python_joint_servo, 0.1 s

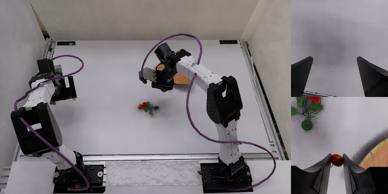R joints 30 122 104 -58 -16 -62, 381 -55 91, 6 36 -93, 99 8 9, 22. L joints 16 90 62 -37 0 2, 321 407 92, 40 13 -91, 27 -96 -2, 87. Camera -183 24 963, 51 0 -86, 0 -100 -1
right.servo_j([0.529, 2.130, 1.823, -1.014, -0.286, -1.083])
right.gripper.move(0.022)
left.servo_j([0.286, 1.578, 1.086, -0.646, 0.004, 0.032])
left.gripper.move(0.087)

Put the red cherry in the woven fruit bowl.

right.servo_j([0.443, 2.136, 1.871, -0.957, -0.273, -0.977])
right.gripper.move(0.011)
